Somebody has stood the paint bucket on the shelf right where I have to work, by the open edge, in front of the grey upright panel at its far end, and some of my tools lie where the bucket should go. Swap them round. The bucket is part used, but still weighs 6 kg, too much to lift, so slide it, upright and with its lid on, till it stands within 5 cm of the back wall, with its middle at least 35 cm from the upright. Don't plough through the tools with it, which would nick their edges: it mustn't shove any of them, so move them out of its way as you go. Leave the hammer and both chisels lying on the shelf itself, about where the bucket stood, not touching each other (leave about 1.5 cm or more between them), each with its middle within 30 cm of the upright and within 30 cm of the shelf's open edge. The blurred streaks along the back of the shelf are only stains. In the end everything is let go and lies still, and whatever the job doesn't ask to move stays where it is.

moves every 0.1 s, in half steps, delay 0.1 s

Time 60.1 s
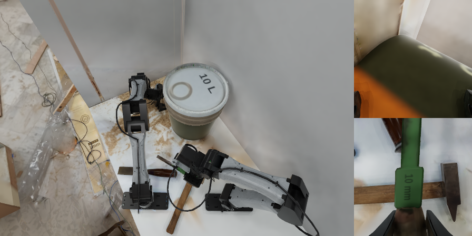C560 R514727307480597511549500587027 L499734410592540503534418547098

L586440410469514477500
L589440408470514478500
L592440408472516477500
L596440410474516477500
L599442410476518479500
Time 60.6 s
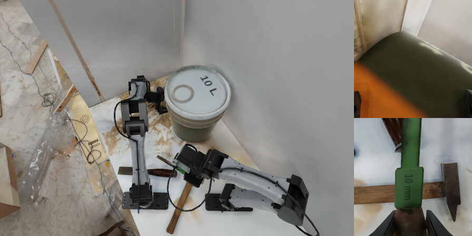C560 R514727307480597511549500587027 L500733405592539503532420550098

L602442410477518477500
L603442411477520477500
L600442417479520476500
L600444422479522476500
L578454447490518482500
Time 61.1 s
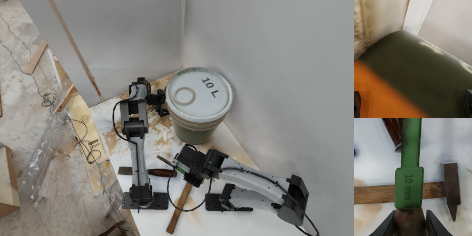C560 R514727307480597511549500587027 L500733402592539505531420552098

L560466468502516490500
L540474491510512496500
L520482514518508503500
L516482521517510501500
L510484523514508501500
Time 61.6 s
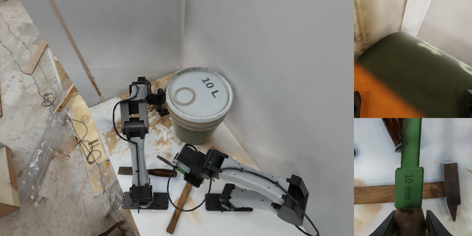C560 R514727307480597511549500587027 L501732403592540505533419549098

L508492515507506499500
L500508503
L497510500
L497508500
L497504503
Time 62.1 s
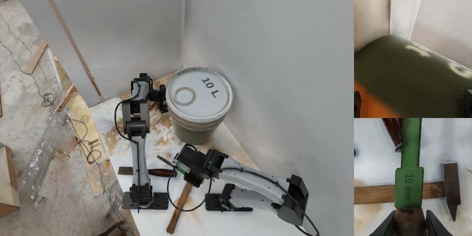C560 R514727307480597511549500587027 L503730405591540504535417544098

L497504503
L497504503
hold
hold
hold
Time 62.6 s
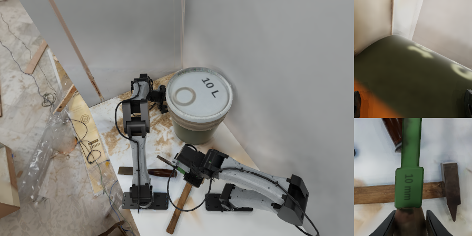C560 R514727307480597511549500587027 L503731405592540503535417544098

L501496501
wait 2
L483492496
L464486492
L441480475501498504500
L420480458501498507500
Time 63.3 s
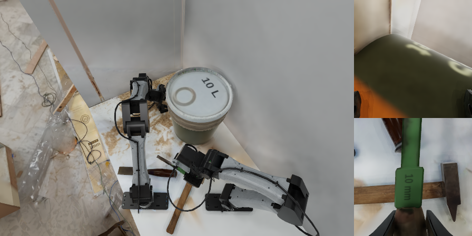C560 R514727307480597511549500587027 L499729405592540504535416542098

L400480426499496511500
L387474400502498517500
L380466377506498522500
L381462368510500526500
L388472359511502528500
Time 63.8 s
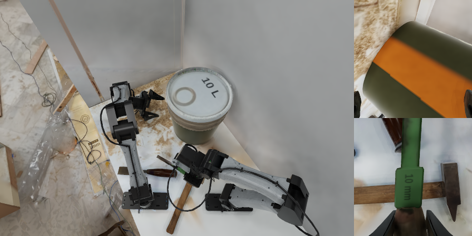C560 R514727307480597511549500587027 L479728392590543510535418546098

L396482352510504529500
R478494517500506500490 L400492345507504529500
R454488535500510500490 L405496341507504529500
R412484570501520501490 L411500336508504530500
R378478597504528507490 L417502333508506530500
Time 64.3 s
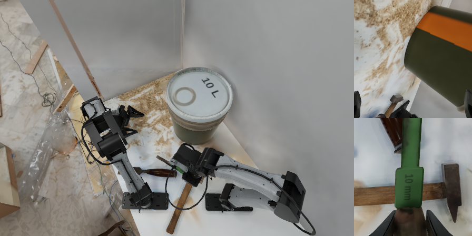C560 R510728310485599508550501586027 L453725364581555521543421543098

R357482619508534512490 L421504329508506533500
R353488627509534510490 L424504330506506534500
R356494627511534509490 L427506330503506537500
R359496627509536508490 L428506331502506538500
R365500628508538506490 L430506330498508540500
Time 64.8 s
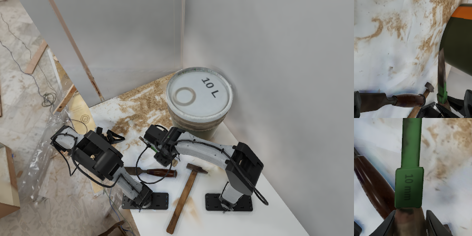C560 R485729330486598511564501577027 L435726338567567532553426542098

R369504627508538506490 L431506331495508542500
R379518623505540503490 L432502333490508543500
R389530617504542499490 L432498336487508543500
R409554605503542497490 L426492338483510547500
R428572593502542496490 L422488339480510550500
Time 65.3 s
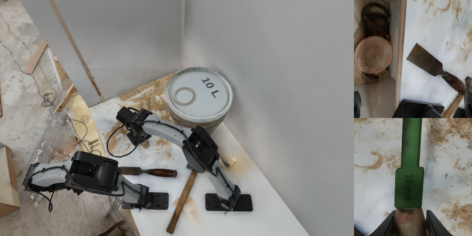C560 R455734354484597517578502562027 L416727307544582537567442547098

R467576559500534494490 L423482341474512549500
R492570536499524493490 L423478341471512549500
R512548516500516494490 L426474347469514546500
R506530516504510499490 L427474351468514545500
R505522517506508500490 L438478376469514538500
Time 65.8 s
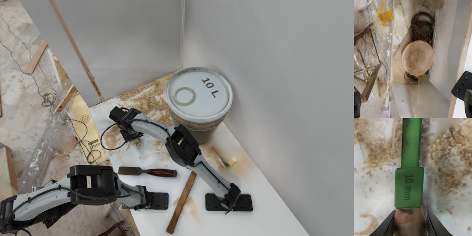C560 R447748362488598517586502550027 L398723278514595528581473553098

R503518516506508500490 L450480398471514531500
R505510514504506499490 L462484427476514524500
R506508513504506499490 L470486441479512519500
R508508512503506497537 L481492461484508512500
R508508512503506497537 L490496471488504505500
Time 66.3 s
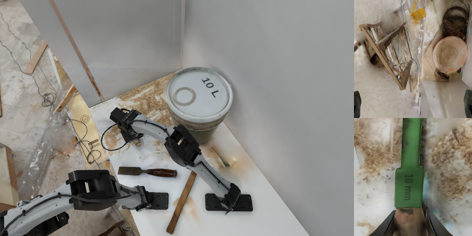C560 R447750363487598518587502549029 L388719262496599517587495549098

R509508510503506497530 L498498480490502501500
R511508509502504496500 L501500483492500499500
R512508508502504496500 L502498485492500499500
R511508504 L504498486492498499500
R508508501 L502498487492498499500
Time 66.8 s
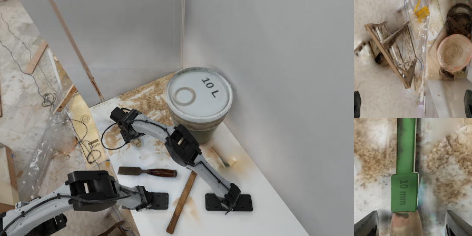C560 R447750365488597520588501548063 L387719261495599514588497548098

R504482496 L502498490
R502454496 L502498496
R510414481499488499500 L501498499
R513380467499474501500
R543386425497450500500
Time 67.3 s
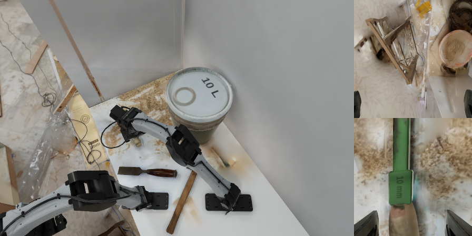C560 R448746364489598519588500548063 L387719259495599511588499548098

R559384392498428507500 L501496501
R575404367499416511500 L503498503
R562422365503410521500 L503498503
R551440367508408530506 L503498503
R548448367509410535506 L503498503
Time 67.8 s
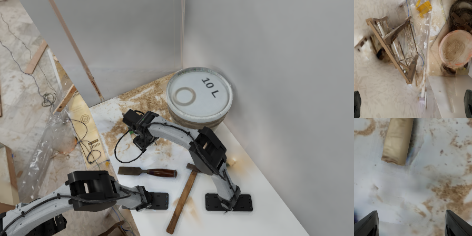C560 R470732342485598512561500579065 L387719259495599511588499548098

R542446375513414539506
R534440384514418543500
R520450405515428541500
R510462421513438536500
R492474448508456527500
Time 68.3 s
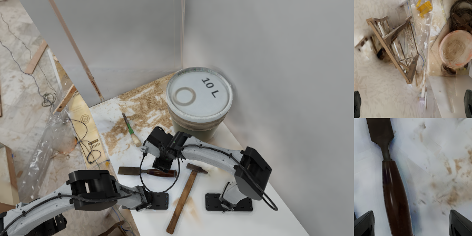C560 R483726323466594508527501596070 L388719259495599511587499548098

R484482466503470519500
R477482480502480514500
R480484483501484513500
R483484481499486511500
R486486481498486510500
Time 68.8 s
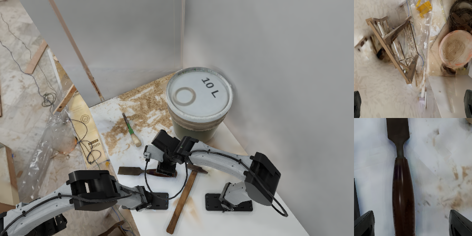C560 R483725320460591507516499599070 L388719259495599511587499548098

R488486484499488508500
R491488490500492506500
R495492494
hold
hold
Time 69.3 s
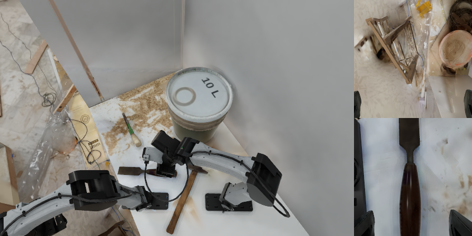C560 R481723317456590504510500599070 L388719259495599511587499548098

hold
hold
R500548500
R499596496500502500500
R500632494
R493636498
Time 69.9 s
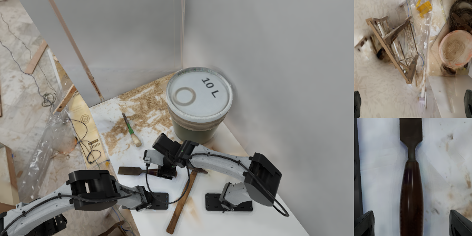C560 R483735315458591503509502600070 L388719259495599511587499548098

R482594510502504506500
R476558516505506509500
R476526516506506510500
R484520512504506507500
R495518507
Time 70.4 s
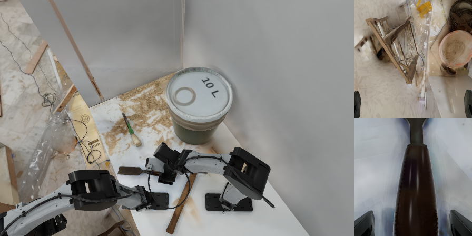C560 R481747316456590503509501600070 L388719259495599511587499548098

R501518504
R504518502497506497500
R507518502499506496500
R508518501498506494500
R508518501498506494500
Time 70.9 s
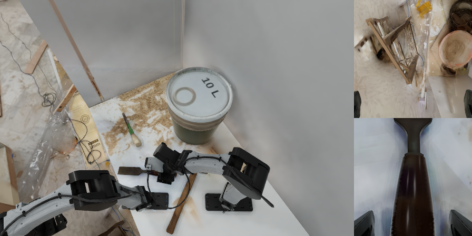C560 R480747316454588505509500600070 L388719259495599511587499548098

R508516501498504494460
R506510500499504496460
R503504503500502497460
R504502502500502500464
R504502502501502499464
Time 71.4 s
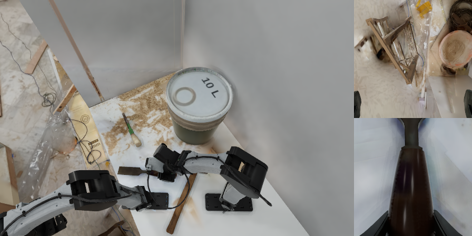C560 R480749316455589504511501599037 L388719259495599511587499548098

R503502500501502499464
R501476501
R500450500
R493422507
R481398514
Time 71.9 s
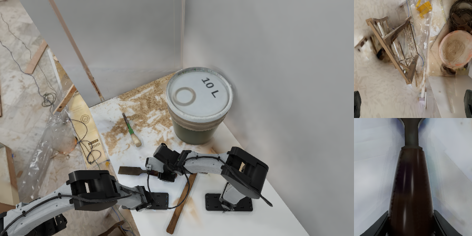C560 R481748316457590504512501599037 L388719259495599511587499548098

R472410517501498507490
R471426515502498511490
R480448510503498513490
R481456506503496513490
R475454508506496516490
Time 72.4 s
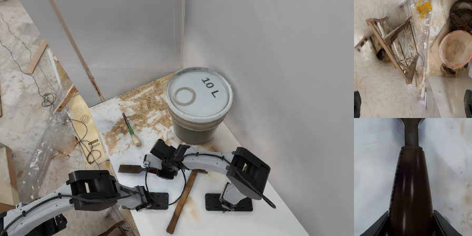C560 R482742316463593503512502599037 L388719259495599511587499548098

R471452512506496519490
R470454511506496519490
R474464510505496514490
R483480505502496509490
R491494502
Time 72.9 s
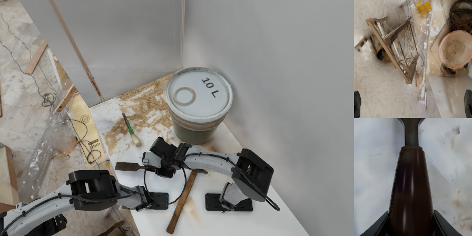C560 R479736318457590505511500599037 L388719259495599511587499548098

R496500501
R496502501
R497502503
hold
hold
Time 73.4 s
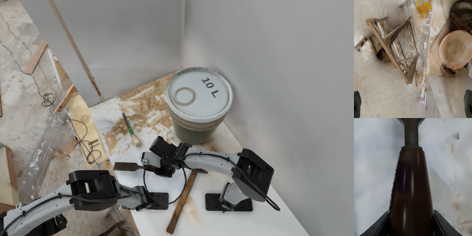C560 R478736318456590504510500599037 L388719259495599511587499548098

hold
hold
hold
R485498519497510497490
R468492539497520497490
R438492571498538494490
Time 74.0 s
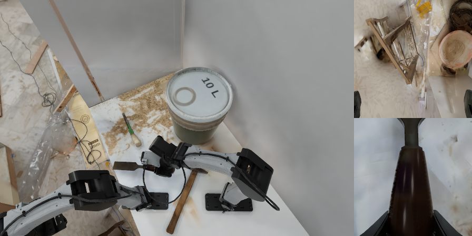C560 R477735319456590505511500599037 L388719259495599511587499548098

R421494592498552491490
R406506602498564486490
R403514605500572484490
R399520597500576484490
R401520590501580486490
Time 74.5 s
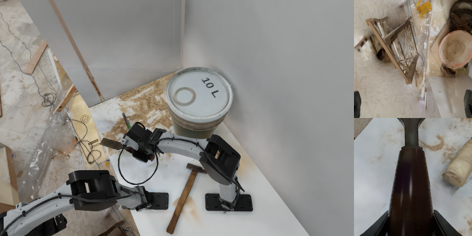C560 R454733338459590515539502592037 L388719259495599511587499548098

R402524582502586490490
R403528575503590492490
R430548562503588495490
R457568554505584493490
R501578531502564487490
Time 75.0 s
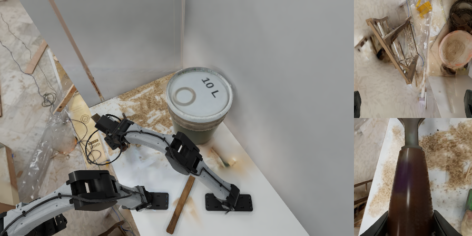C560 R427737355466589531575506565037 L388719259495599511587499548098

R523576517502544485490
R534558505505526485490
R528538505508518488490
R521530506512512489490
R522528504509510489490
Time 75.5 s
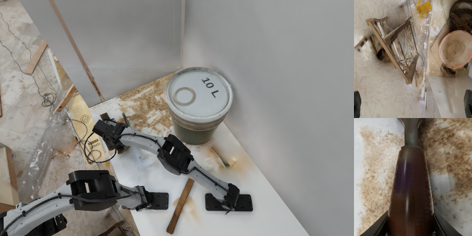C560 R426748358474590534587506550037 L388719259495599511587499548098

R524524503508510488490
R526520499507510486490
R527520497507508486534
R527520497505508485534
R527520497505508485530
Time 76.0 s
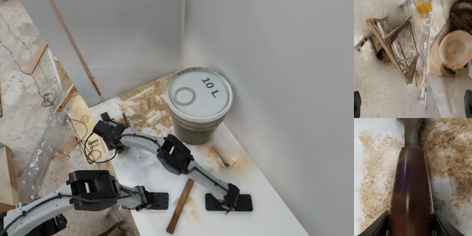C560 R425748358473589536587506549054 L388719259495599511587499548098

R529520493502506485500
R526520490501504486500
R522520491499502487500
R516512494499502493500
R507474499
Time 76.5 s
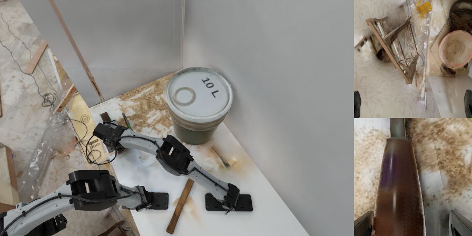C560 R428750358479590539589501546070 L388719259495599511587499548098

R504444499
R522398491494504500500
R533356486493508501500
R571340475487514501500
R598330466484520503500
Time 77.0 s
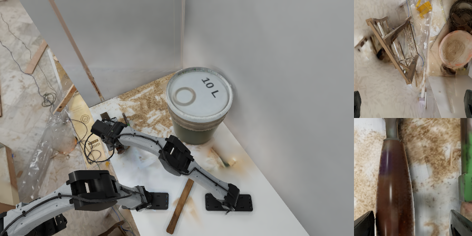C560 R431740356483591538590498544070 L388719259495599511587499548098

R629340458481524506500 L517498519496502496500
R640362453478526506500 L536498540491504490500
R650392458477530504500 L568496574483506483495
R648408462477532504500 L588488596473508481495
R653424458480532504500 L611486607469508480493
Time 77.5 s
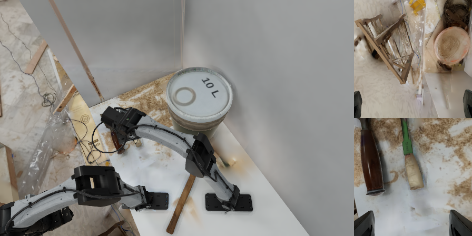C560 R459709348488594533596503528070 L396720271502600508590495543094

R656428456481530506500 L620488605467508481500
R662436453484532509500 L627496598467508484493
R660440454485532510500 L630500593467510487495
R663454455487534509500 L637502585469512492493
R663464455488536508500 L638502578473512497495
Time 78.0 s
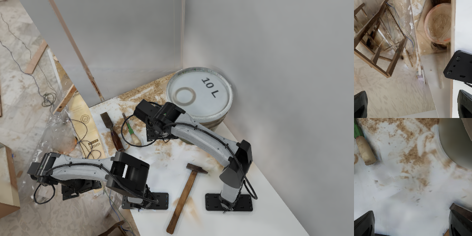C560 R492696340492595529600507506070 L420719297510599490596493526084

R664482456490538506500 L645506567479514503492
R666492455490542506500 L647508560483516507495
R664506459488548505500 L653512546491520511492
R662514463487552503500 L655512539498520510494
R656532471484558500500 L659512525507520507491
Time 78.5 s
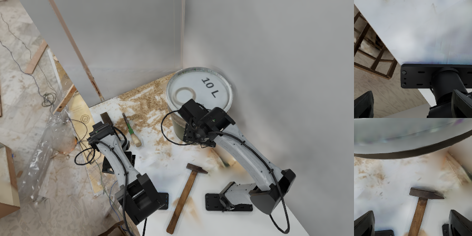C560 R528694334499596528596509473070 L452722312501598482600498495071

R652542478480560499500 L659512517511518504494
R624548486476552500500 L660514503516516500500
R597546492476542503500 L662514499521514497500
R561538497480526507500 L662512490527512492500
R540532500483518507500 L665510485530508489500
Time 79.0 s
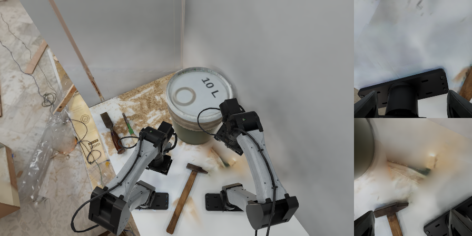C560 R554701331512598516577501436070 L483724311497599490593499464066

R515520502490506509500 L657510484535502485500
R501512504494498508500 L651506487538498482500
R493506504499494508500 L626498501541490480500
R493504504499496508500 L607490512540488478500
R493504504498496507500 L571488523531484483500
